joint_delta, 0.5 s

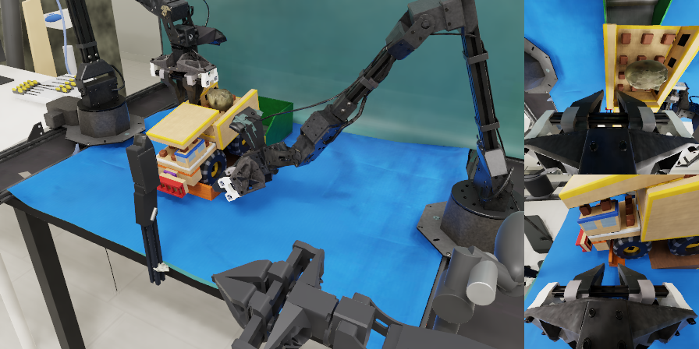R joints 19 22 34 30 -27 -16, -114 21 49, -5 86 -51, 100 3 -3, 24. L joints -6 -7 24 4 74 -97, -21 166 164, 7 0 -100, -2 -100 0, 26. Camera -777 -448 546, 75 42 -51, 49 -87 0

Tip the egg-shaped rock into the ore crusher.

R500500500500500500501 L500501501500499501474
